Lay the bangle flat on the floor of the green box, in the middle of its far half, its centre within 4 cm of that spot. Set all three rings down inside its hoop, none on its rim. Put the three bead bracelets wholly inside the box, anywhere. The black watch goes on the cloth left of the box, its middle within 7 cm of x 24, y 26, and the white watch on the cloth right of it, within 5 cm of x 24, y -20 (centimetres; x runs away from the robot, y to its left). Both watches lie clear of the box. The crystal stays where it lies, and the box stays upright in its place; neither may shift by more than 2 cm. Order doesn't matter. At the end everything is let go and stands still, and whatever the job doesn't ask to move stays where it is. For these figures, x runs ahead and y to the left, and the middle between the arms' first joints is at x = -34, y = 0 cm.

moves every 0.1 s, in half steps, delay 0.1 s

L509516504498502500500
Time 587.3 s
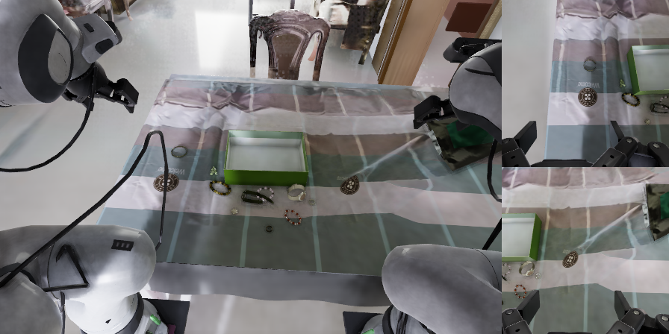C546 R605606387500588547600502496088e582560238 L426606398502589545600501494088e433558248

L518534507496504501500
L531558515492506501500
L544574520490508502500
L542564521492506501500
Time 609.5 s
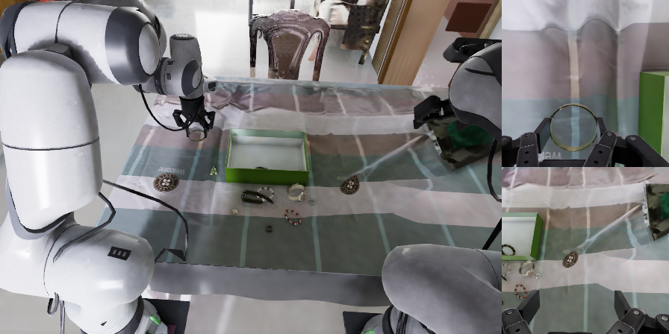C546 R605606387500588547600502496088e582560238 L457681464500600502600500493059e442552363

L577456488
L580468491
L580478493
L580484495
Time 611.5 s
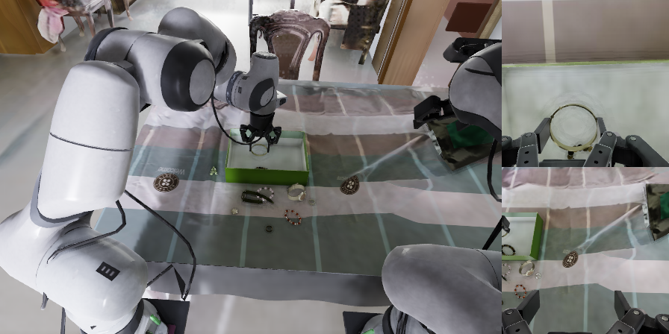C546 R605606387500588547600502496088e582560238 L513692457500600499600500493059e463564369

L528530519
L524524520
L522520518
L515514517
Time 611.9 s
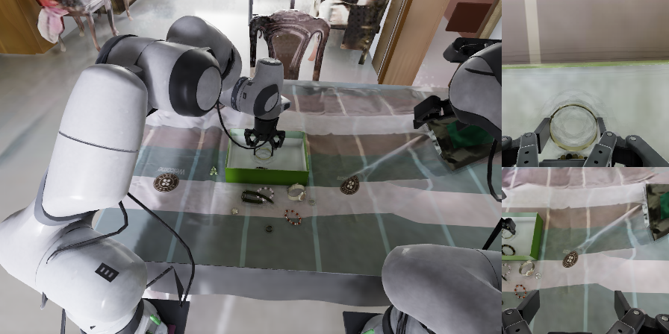C546 R605606387500588547600502496088e582560238 L517696457500600499600500493059e465568370

L513516518
L511518516
L509516517
L507516515
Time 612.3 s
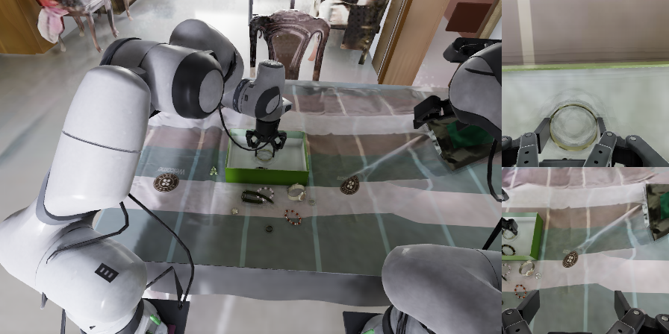C546 R605606387500588547600502496088e582560238 L518698458500600499600500493059e466569371

L507512515
L507510515
L507506517
L507504515
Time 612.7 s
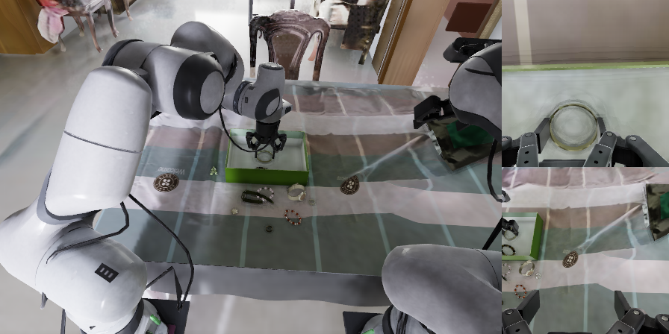C546 R605606387500588547600502496088e582560238 L518699458500600499600500493059e466570371

L507504515
L507504515
L506504513
L503504507
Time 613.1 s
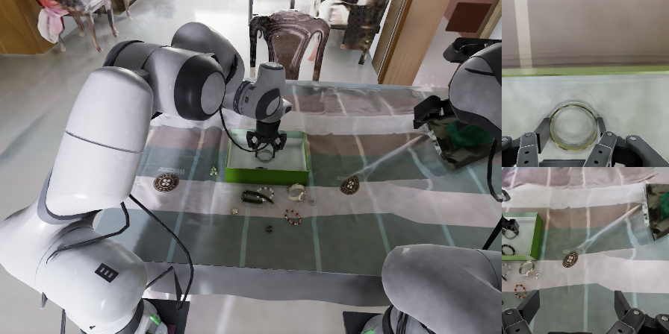C546 R605606387500588547600502496088e582560238 L518700459500600499600500494059e466571372

L503502504
hold
hold
L497498496
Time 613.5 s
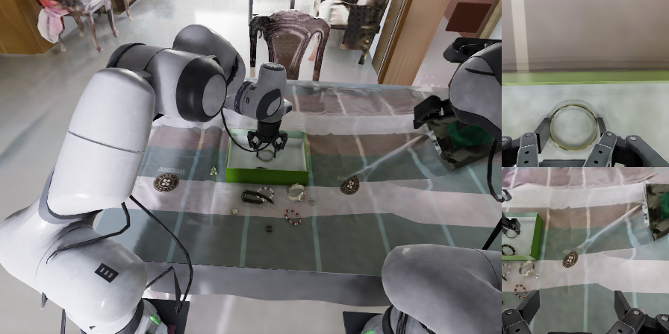C546 R605606387500588547600502496088e582560238 L519700460500600500600500495059e466572373

L495498497
L495498497
L495498497
L495498495
L497498494
L499498496
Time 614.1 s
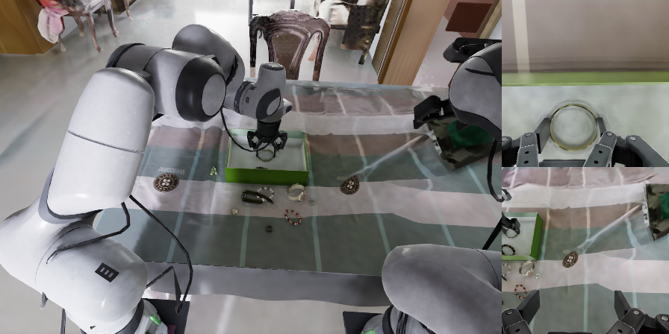C546 R605606387500588547600502496088e582560238 L519700460500600500600500495059e466572373

L499498496
hold
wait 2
L498498498500502500514
L498498498500502500514
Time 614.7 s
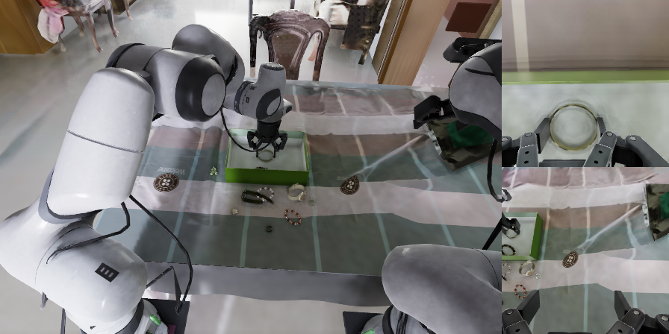C546 R605606387500588547600502496088e582560238 L519700460500600499600500495059e466572373

L497480493500500500514
L495460487500498500510
L490446467500482500500
L486436446500466500500
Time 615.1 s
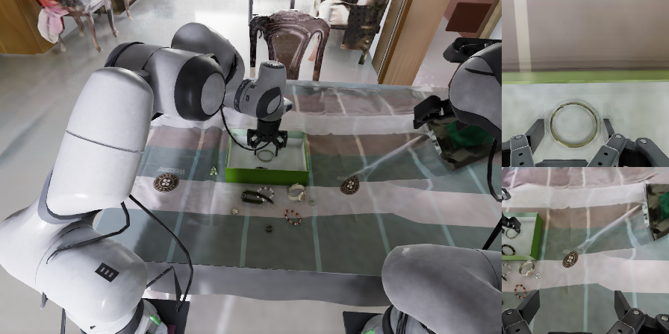C546 R605606387500588547600502496088e582560238 L519698460500600499600500495073e466570372

L480436426500454500500
L480438414500448500500
L479442410500444498500
L477444411502442498500
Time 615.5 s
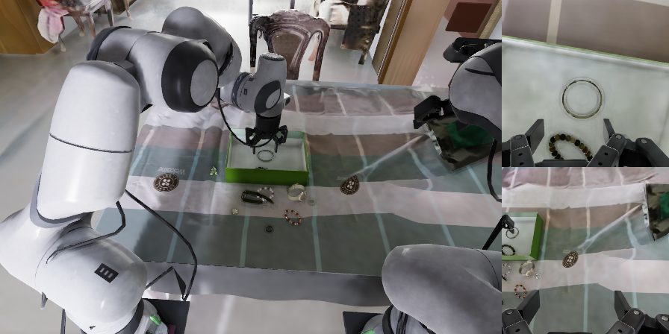C546 R605606387500588547600502496088e582560238 L517689452499600499599501516073e464562366

L478446415502442498500
L478446417504442497500
L479448419506442497500
L479450419506442497500
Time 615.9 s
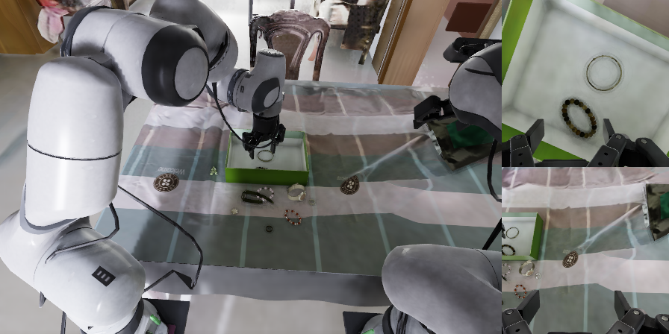C546 R605606387500588547600502496088e582560238 L514682440498600497591503542073e462552356

L480458416505442495500
L480462414505442495500
L480472412507442495500
L480480412507442495500
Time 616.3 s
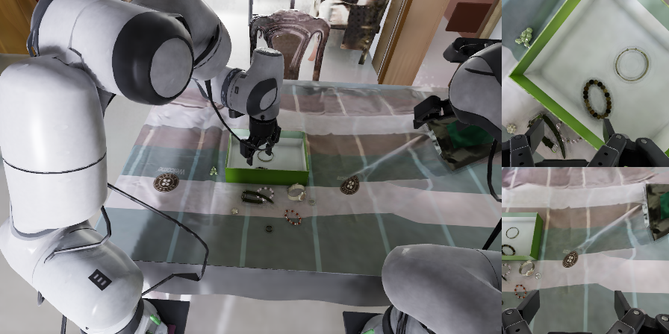C546 R605606387500588547600502496088e582560238 L511676428497600497576504565073e459544347

L482492412507440495500
L482502412507440493500
L489502439505456493500
L490512449505460493500
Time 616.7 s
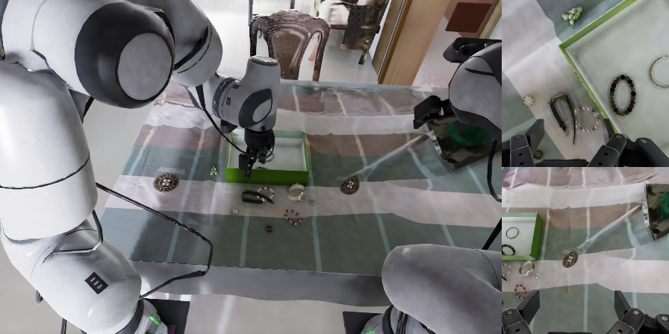C546 R605606387500588547600502496088e582560238 L508675417497600498557504582073e456539339

L495518460507462493500
L497524464507462493500
L502518475505472493500
L503516481505476493500
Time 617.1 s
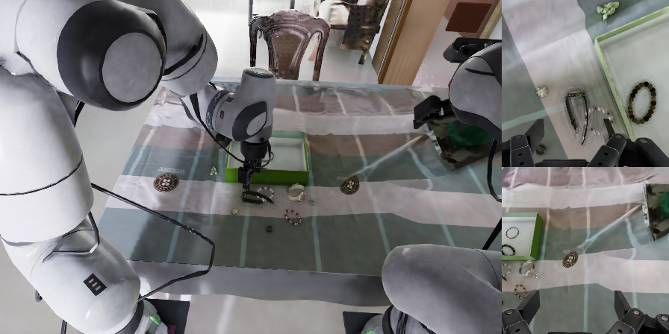C546 R605606387500588547600502496088e582560238 L505679409497600498540503591073e454538336

L504512489505478493500
L507512493505478493500
L507512495505480495500
L507514497505482495500
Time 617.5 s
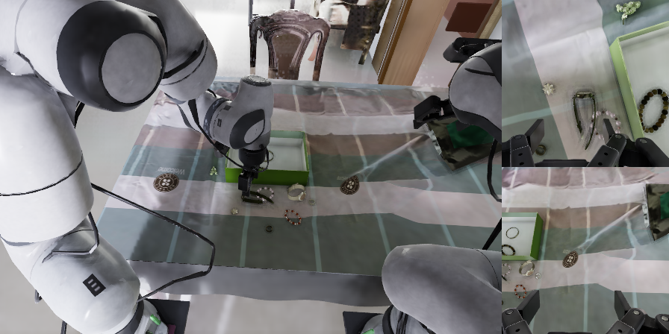C546 R605606387500588547600502496088e582560238 L504682406497600497532504595073e454538336

L507514497507482495500
L508516499507482495500
L508516501505484495500
L509512504505488495500
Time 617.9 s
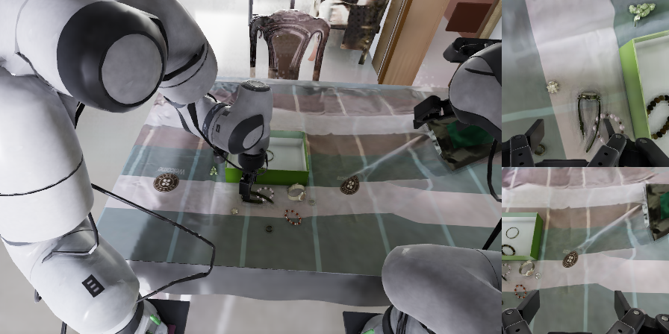C546 R605606387500588547600502496088e582560238 L504684404497600498525503597073e455538335

L510508508505492495500
L512506510505494495500
L512504510505494495500
L512504510505494495500
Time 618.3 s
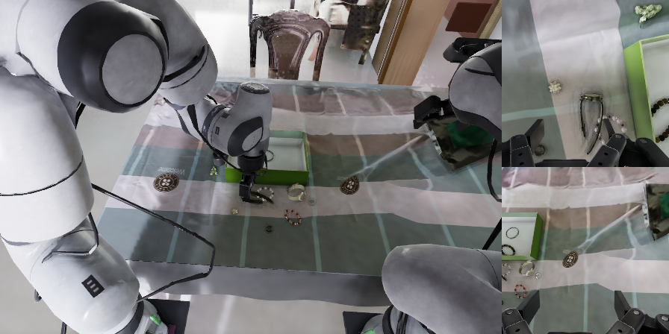C546 R605606387500588547600502496088e582560238 L504685403497600498524503597073e455538335

L512504510505494495500
L510504508503496495500
L507504505
L503502504
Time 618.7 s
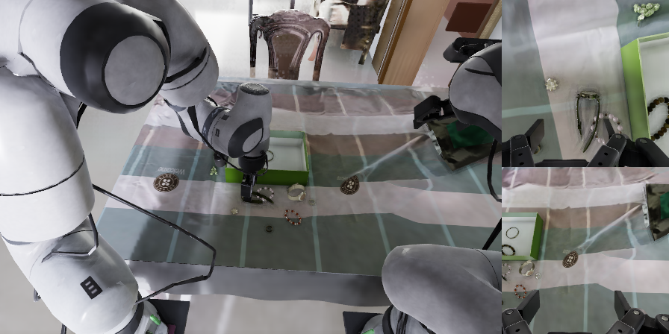C546 R605606387500588547600502496088e582560238 L505685404499600499521501598073e455538336

hold
hold
hold
hold
L500516500500502500460
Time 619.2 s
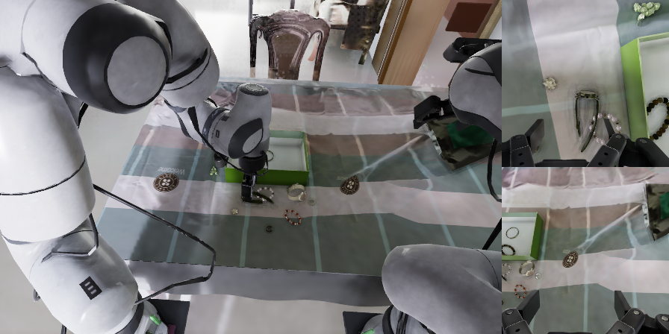C546 R605606387500588547600502496088e582560238 L505685404500600500521500598073e456538336

L498534500500502500460
L498548500500502500460
L498552498500502500461
L498548500500502500470
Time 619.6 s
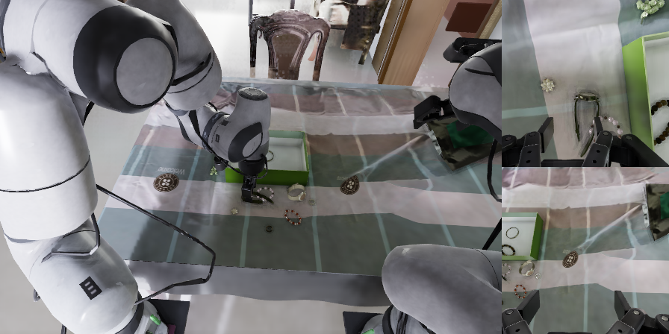C546 R605606387500588547600502496088e582560238 L505689405500600500520500598048e457539338

L500540500498504500479
L502530500498504500488
L504520501
L507516503
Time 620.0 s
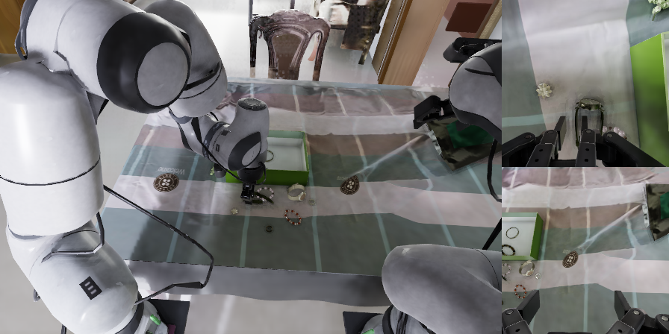C546 R605606387500588547600502496088e582560238 L504695404499600500520500598023e460542341

L507516505
L507516505
L509514504
L509512504
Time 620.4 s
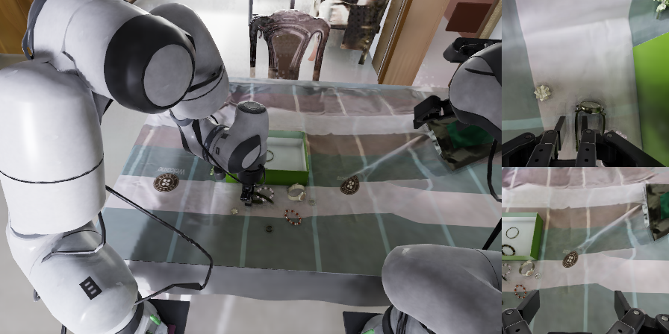C546 R605606387500588547600502496088e582560238 L504697404499600500520500598023e461543342

L509510504
L509508504
L509506504
L509506504
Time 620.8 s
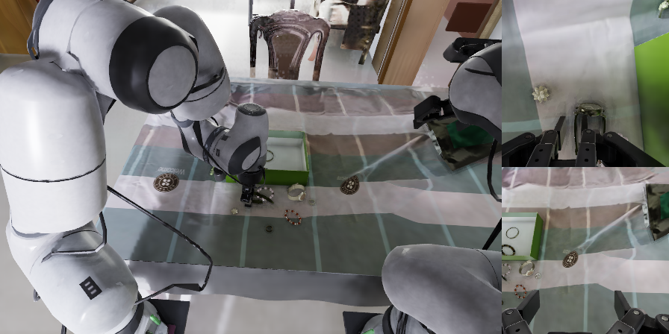C546 R605606387500588547600502496088e582560238 L504698404499600500520500598023e462543343

L509504504
L509504502
L509502502
L509502502
L507502503
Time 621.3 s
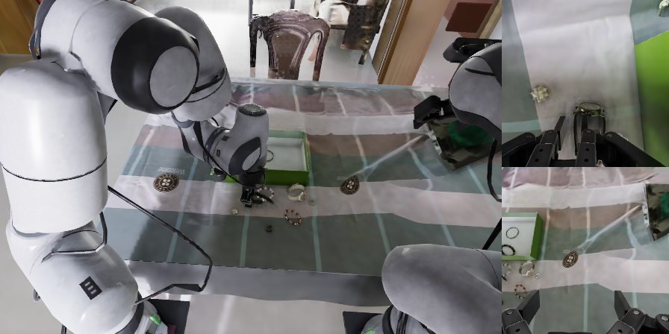C546 R605606387500588547600502496088e582560238 L504699404499600500521500598023e462544343

L505502503
hold
hold
L496500501
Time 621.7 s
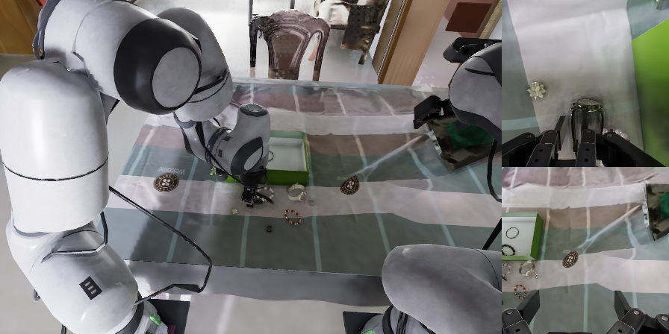C546 R605606387500588547600502496088e582560238 L505699404500600500522500598023e463544344

L496498499
L496498499
hold
hold
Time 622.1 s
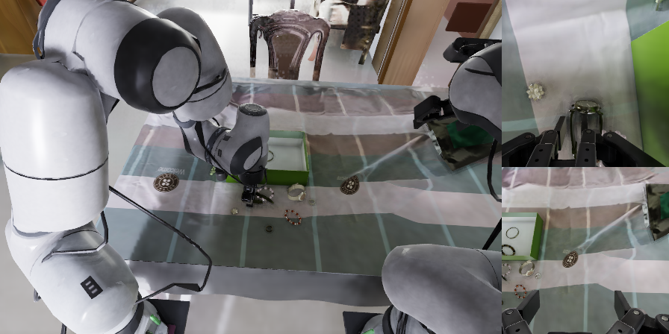C546 R605606387500588547600502496088e582560238 L505699405500600500522500598023e462544344

hold
hold
R486516501498496498500 L500498498500500500477
R474532501494494499500 L500498498500500500477
R454554504491488498500 L500498498500500500479
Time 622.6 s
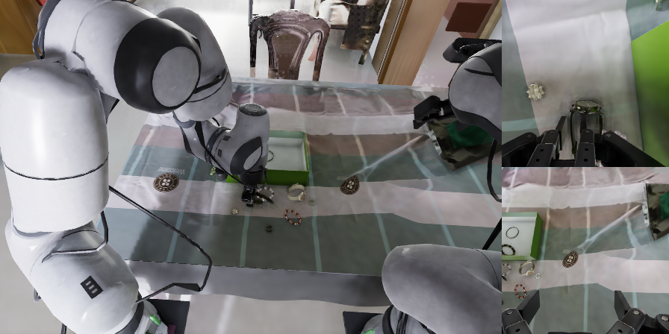C546 R605606387500588547600502496088e582560238 L505699405500600500522500598020e462544344

R440570507489486496500 L500498498500500500488
R447560508491488498500 L498498498
R443564511489488498500 L498478498
R439566511490488500500 L496458499
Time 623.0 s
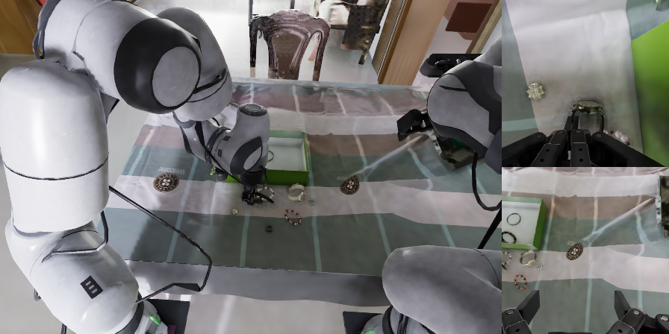C546 R598615387500591542600499503088e584558239 L505699405500600500522500598003e462544344

R447556512492490499500 L496454499
R447558512492490499500 L487432506
R445558510492490501500 L478418510
R445556510492490501500 L472414513
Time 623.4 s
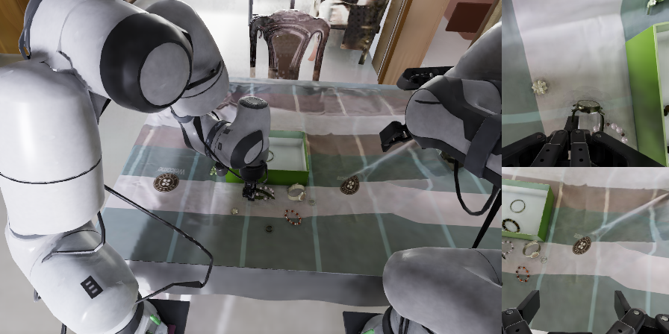C546 R592623387499593538600497509088e586555242 L505693405500600499522501598003e460542341

R441562509490490500500 L463408519
R439568509490490500500 L457408522
R445560510490492500500 L459422520
R441566511490490500500 L451432530
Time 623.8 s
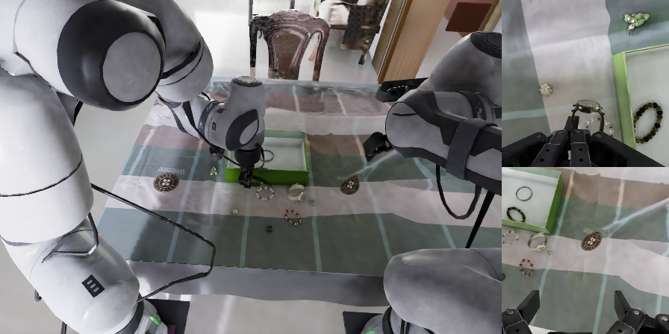C546 R584632388498594533599497516088e589550247 L502681408501600499521501598003e453537335

R435570510488490500500 L442442537
R445560508490492500500 L449458534
R441566509488492500500 L445470541
R439570509488490500500 L441480546
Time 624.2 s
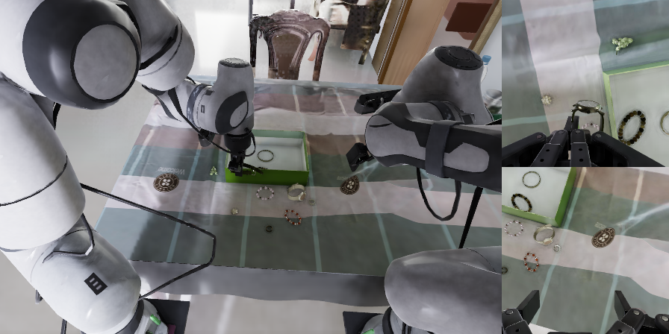C546 R577640388497596528597496522088e590544255 L495673413501600499521501598003e448535331

R447558508490492500500 L450488540
R441564509490492500500 L445492545
R437568510488490500500 L442494549
R445556510490492500500 L451496544
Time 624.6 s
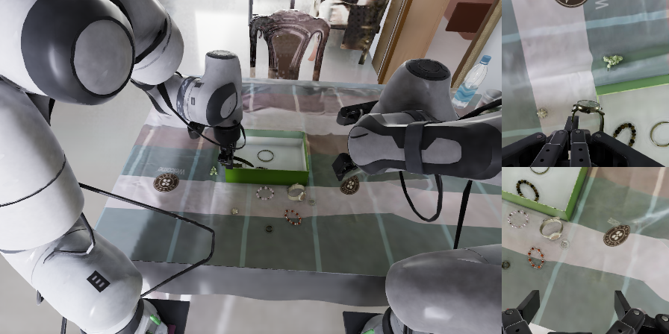C546 R571649389497597523596496528088e590539265 L487671418502600499521500598003e446535332

R441560511488492500500 L446498549
R435564514487490498500 L443502553
R443554513490492500500 L454504547
R437562514488492500500 L449508552
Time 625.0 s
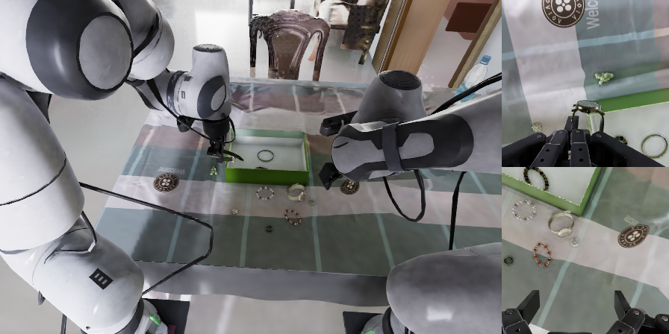C546 R564658389498598518594496535088e589534277 L480670424501600500521500598003e445535333

R434568514488492500500 L447510555
R443558513490494500500 L456510547
R437564512488492500500 L450516550
R433570512487490498500 L447520555
